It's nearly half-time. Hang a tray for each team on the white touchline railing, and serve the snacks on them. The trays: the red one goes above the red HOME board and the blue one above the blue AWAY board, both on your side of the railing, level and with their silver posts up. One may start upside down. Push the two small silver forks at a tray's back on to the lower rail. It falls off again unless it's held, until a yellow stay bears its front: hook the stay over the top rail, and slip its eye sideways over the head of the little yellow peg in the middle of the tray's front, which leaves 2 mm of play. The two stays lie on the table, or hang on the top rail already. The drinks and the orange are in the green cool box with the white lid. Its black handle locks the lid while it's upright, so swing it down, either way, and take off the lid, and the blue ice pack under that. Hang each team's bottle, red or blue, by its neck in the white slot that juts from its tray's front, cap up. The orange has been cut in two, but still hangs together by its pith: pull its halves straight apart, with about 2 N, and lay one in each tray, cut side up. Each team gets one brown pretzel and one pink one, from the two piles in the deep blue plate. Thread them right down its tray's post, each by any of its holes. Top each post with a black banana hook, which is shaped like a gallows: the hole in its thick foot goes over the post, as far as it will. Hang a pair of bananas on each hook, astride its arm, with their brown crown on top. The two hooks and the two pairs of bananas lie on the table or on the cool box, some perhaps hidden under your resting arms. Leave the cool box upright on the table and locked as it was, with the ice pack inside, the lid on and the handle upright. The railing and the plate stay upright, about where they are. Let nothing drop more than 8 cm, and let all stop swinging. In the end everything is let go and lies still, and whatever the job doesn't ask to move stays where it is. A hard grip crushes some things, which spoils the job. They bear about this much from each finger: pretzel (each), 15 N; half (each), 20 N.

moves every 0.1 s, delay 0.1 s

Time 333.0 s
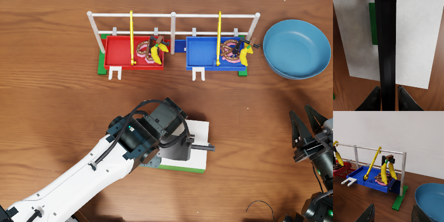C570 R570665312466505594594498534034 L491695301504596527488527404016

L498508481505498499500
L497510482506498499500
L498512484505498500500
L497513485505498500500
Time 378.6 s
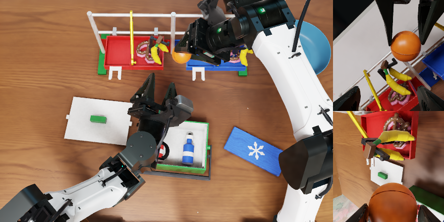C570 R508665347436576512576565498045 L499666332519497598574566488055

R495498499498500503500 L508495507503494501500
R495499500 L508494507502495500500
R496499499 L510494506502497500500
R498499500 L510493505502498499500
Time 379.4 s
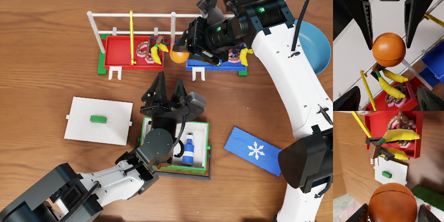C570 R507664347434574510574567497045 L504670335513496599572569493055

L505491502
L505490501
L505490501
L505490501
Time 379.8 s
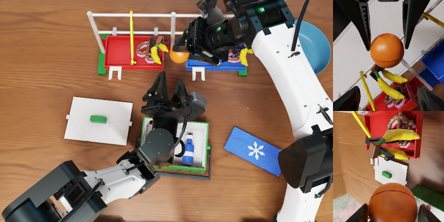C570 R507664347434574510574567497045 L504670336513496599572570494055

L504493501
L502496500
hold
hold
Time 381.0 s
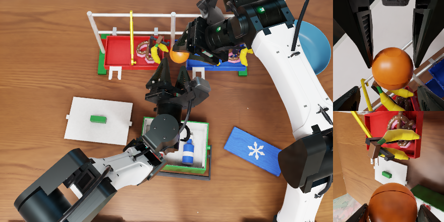C570 R507664347434574510574567497045 L505667343509493599573568498055

L501502512
L501502511
L501503511
L501503511
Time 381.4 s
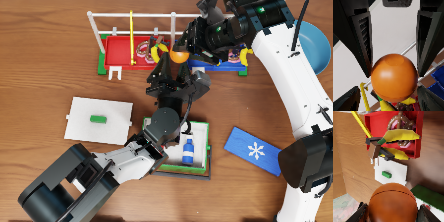C570 R507664347434574510574567497045 L506667347509492599573568498055

L500503511
L500503508
L500503505
L500504503
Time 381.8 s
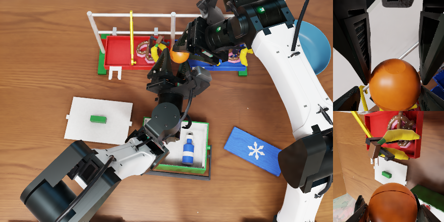C570 R507664347434574510574567497045 L506666349510492599573568498055

L499504503
L499504503
L499504503
L499503502
L500503501
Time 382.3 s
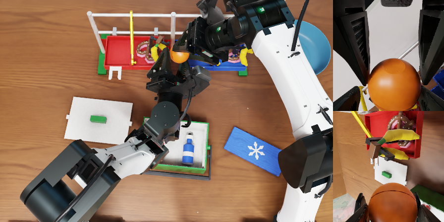C570 R507664347434574510574567497045 L506667349511493599573568497055

hold
hold
hold
hold
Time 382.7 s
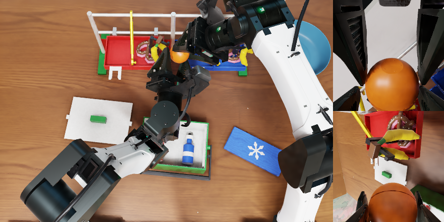C570 R507664347434574510574567497045 L506667350511493599573568496055

L499501500500500501495
L499501500500500501495
L499501500500500501495
L500501500500500501495
L500501500500500501495
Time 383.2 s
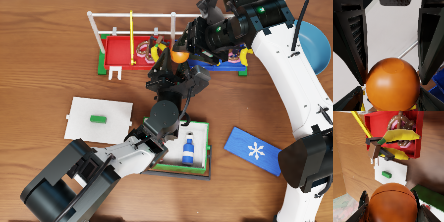C570 R507664347434574510574567497045 L506667350511493599573568496049

L500501500500500501495
L499500499500500500495
hold
hold
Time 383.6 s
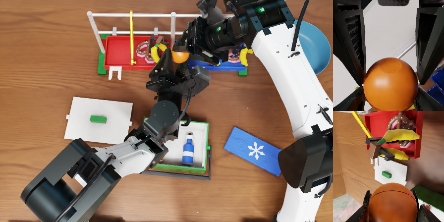C570 R507664347434574510574567497045 L506667350512493599573568496045

L499500499500500500508
hold
hold
hold
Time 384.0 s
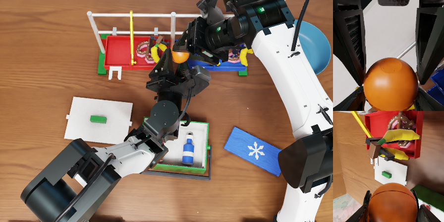C570 R507664347434574510574567497045 L506667350512493599573568496045

hold
R500500500500500500514
R500500500500500500512
R500500500500500500506
hold
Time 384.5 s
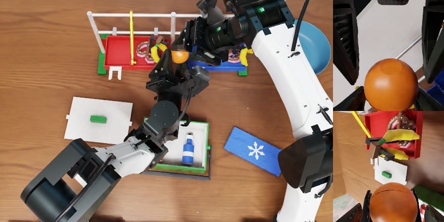C570 R507664347434574510574567497057 L506668350512494599573568496045

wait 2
R507492499
R514484497
R521478496
R524476498
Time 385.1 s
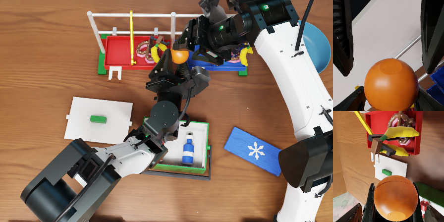C570 R509661346434575510575566496057 L506668350512494599573568496045

R516483499
R506491500
R501499498
R500501497
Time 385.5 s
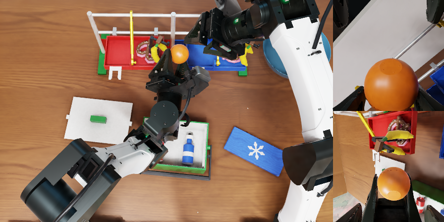C570 R515656346435575512575566497057 L506668350512494599573568496045

hold
hold
hold
hold
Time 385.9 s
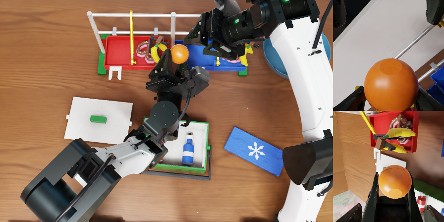C570 R514656346434574511574567498057 L506668350512494599573568496045

hold
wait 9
R505504498502500500500 L497489497499502497500
R509508496504498501500 L494478494499505494500
R510502497511495503500 L496477490496510490500
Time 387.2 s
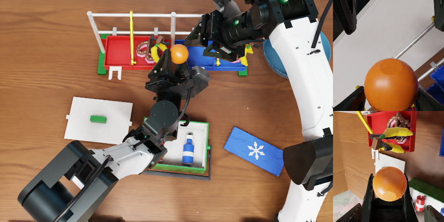C570 R515660346434575509575567496057 L505666349513495599573569494045

R509487497520492505500 L501485488492514488500
R507479496525490506500 L506499486487516488500
R506480494526489506500 L508505486485517487500
R507485493526489505500 L510510486484516486500
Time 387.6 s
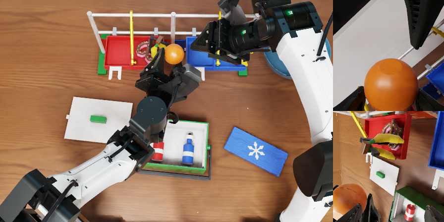C570 R519663347431570517572569510057 L503662345523504597576562480045

R507488492525489504500 L512512487483515485500
R507489490525490503500 L514517488481514485500
R507488489525490503500 L513517490480513485500
R507488487525490503500 L514515491480512485500
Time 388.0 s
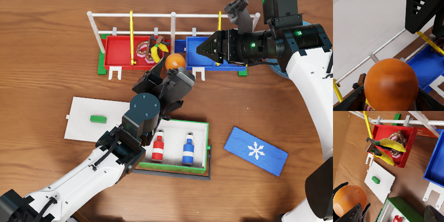C570 R522664347426562526568566532057 L504667341537519591578547459045

R507489486526490502500 L515511492481511484500
R507491484526490501500 L516506493482510484500
R507492483526490501500 L516503494482509484500
R507493482526490500500 L517499495482507484500
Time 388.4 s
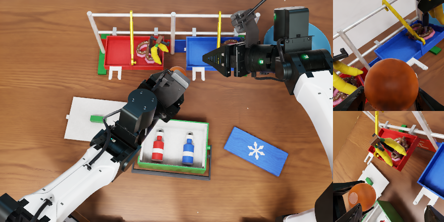C570 R525666344423553534563557552057 L506676337547535581577527443045

R506494481526491500500 L517497496482507483500
R505495480526491499500 L517497496481506484500
R505496479525491498500 L516500497480505484500
R505498479525492498500 L516501496480505485500
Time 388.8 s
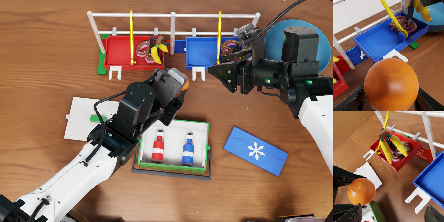C570 R528668339420544541559542569057 L508679334556545570576505435045

R505499479526492498500 L515504496479504486500
R504501478525492497500 L514505496478504487500
R504502478525492497500 L514504496478503487500
R503503478525493496500 L514502497478503487500
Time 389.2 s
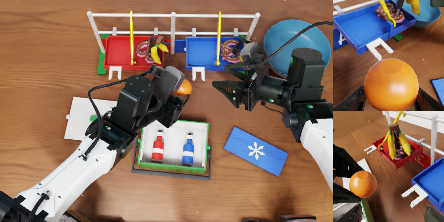C570 R530672333418535546554519582057 L510683331564553555573479435045

R503504478525493496500 L514502496478502487500
R501504478525493496500 L513501496478502487500
R501505478525494496500 L512501496477502488500
R500506478524494495500 L511500496477501488500
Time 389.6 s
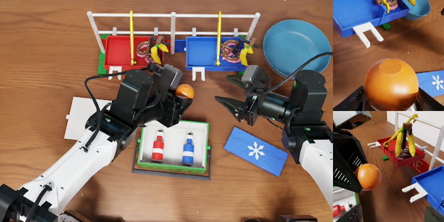C570 R532676327416526549549495587057 L512686328570557542570457442045

R500507478523495495500 L511499496477501488500
R498507479523494495500 L511498496477501488500
R496508479523494495500 L511498496477501489500
R494509481522494494500 L510497496477500489500
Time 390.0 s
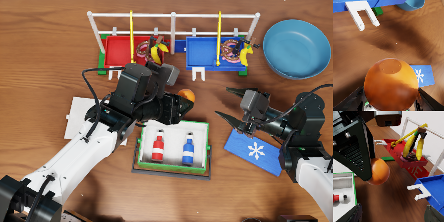C570 R532680321415519549544475586057 L512688326575559530566440454045

R493511483521495494500 L510496496477500489500
R492512485521495495500 L509494496476500489500
R491512485520496495500 L508494496476500489500
R485508485520494495500 L508492496476500490500
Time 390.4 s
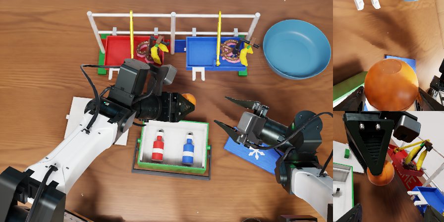C570 R531683317414510550539450577057 L513688323579558518561426471045

R480503485521494495500 L508492496476500490500
R481496493521498496500 L508490497476500490500
R485492500520502497500 L507490498476499490500
R492493504513504499500 L506489498476499490500
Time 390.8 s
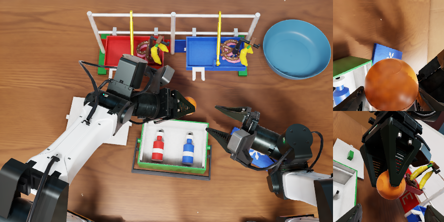C570 R525683313411502545531431566057 L514688321583555505555417492045

R497497504506505499500 L506489498476499490500
R499499503502504500500 L505488497475499489500
R499498502502503500500 L505487497474500489500
R499497501 L504485497472500489500
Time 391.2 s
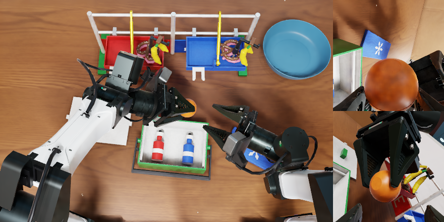C570 R524682314412500547532426560057 L513686318587549496549414514045

R498497501 L505483498473500489500
R499497501 L504483500474500489500
R500497501 L504483500476500490500
R500497500 L504485502480500491500
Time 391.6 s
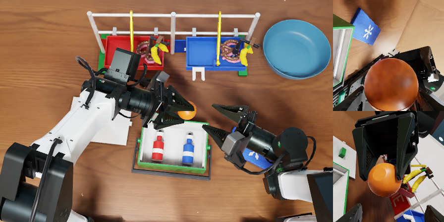C570 R524682314412500548533426559057 L513683316591540486542417537045

R499498499 L503485502481500492500
R499498499 L502486503481500492500
R500498499 L502487504482500492500
R500498500 L503489505487500493500
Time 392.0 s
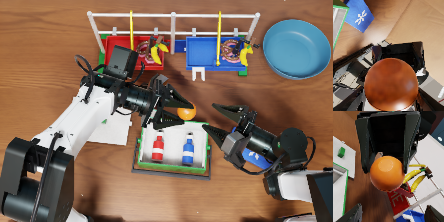C570 R524682314413500549533426558057 L513680315593532481537423552045

L503492505491500495500
L503494505494501496500
L503495506496501497500
L503496506497501497500
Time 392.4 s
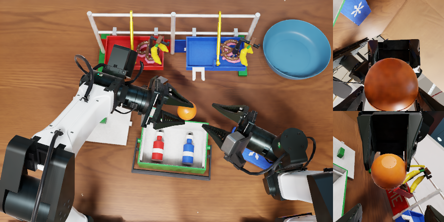C570 R524682314413499549533426558057 L513679315594528479535426558045

L503497506498501497500
L502498504498501498500
L501498502
L501498501
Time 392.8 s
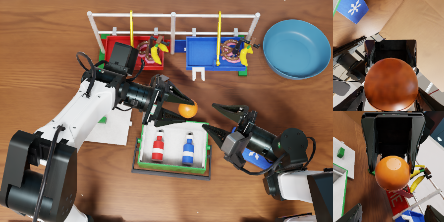C570 R524682314413499549533426558057 L514678316594526478534427559045

hold
hold
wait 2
R491498505
R484497510
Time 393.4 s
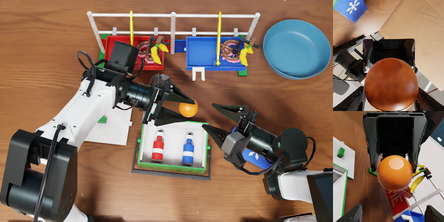C570 R523682314413499548533426558057 L514678317594525477534427559045

R484496513
R486498516
R487502516499503500500
R489503515498503500500
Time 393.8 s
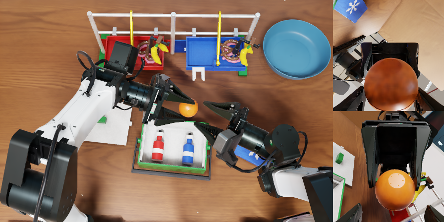C570 R517680315411498546532425558057 L514678317594525477534427559045

R491503514498503500500
R492503513498503500500
R492503512
R493503512
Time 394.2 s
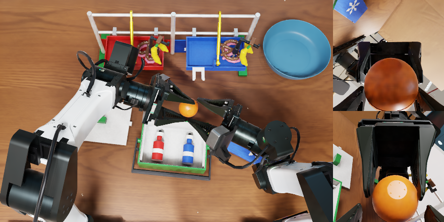C570 R515680317412498547532425558057 L514678317594525477534427559045

R492503512
R493504512
R495503510
R497504508
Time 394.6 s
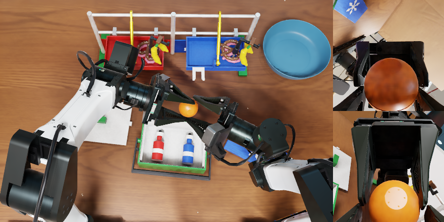C570 R513680319412498547533425558057 L514678317594525477534427559045

R498503507
R498503507
R498503507
R498503507
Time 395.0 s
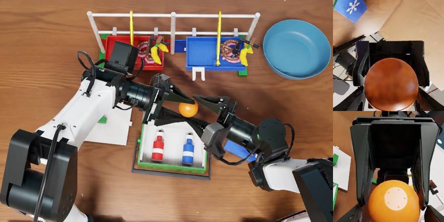C570 R513680319412499548533425558057 L514678317594525477534427559045

R499503505
R500502503
hold
hold
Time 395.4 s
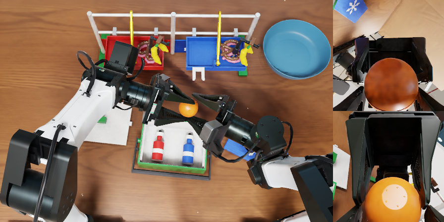C570 R512681321413499549533426558057 L514678317594525477534427559045

hold
R500501500500500500495
R500500500500499500495
R500500500500500500495
R500499500501499500495
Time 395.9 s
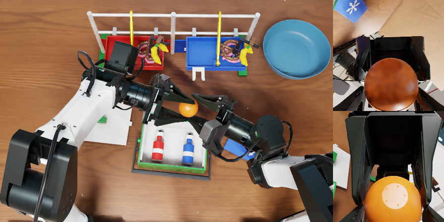C570 R512681321413499549533426558053 L514678317594525478534427559045

R500500499500499500495
R500500499500500500495
R500500499500500500495
R500499499500500500495
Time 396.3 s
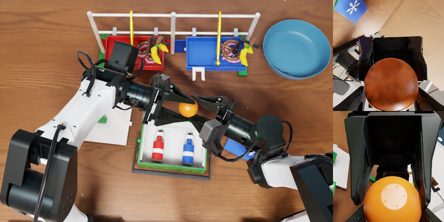C570 R512681321413499549533426558046 L514678317594525478534427559045

hold
hold
hold
R500499499500500500508
hold
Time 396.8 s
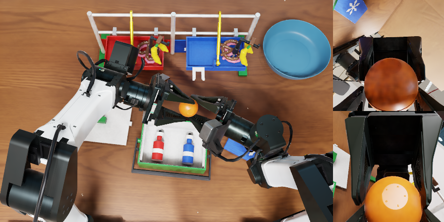C570 R512681321413500549533426558045 L514678317594525478534427559045

hold
hold
R501500502 L501499497
R502501504 L502498495
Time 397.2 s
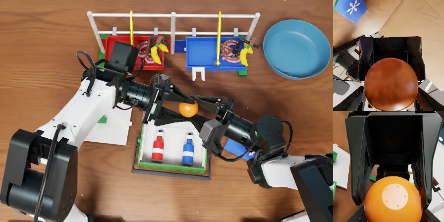C570 R512681321413500549533426559045 L514678317594525478534427559045

R501503506 L502497493
R500504507 L501496491
R499506508 L501494488
R499506509 L501492485
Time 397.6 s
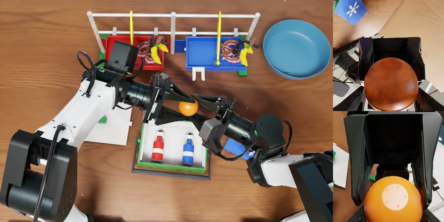C570 R512682322413499549533426558045 L514678317594527479534427559045

R499507510 L502490484
R500507510 L503489482498503497500
R501506508 L503490484498503497500
R502503506 L502493487498502497500
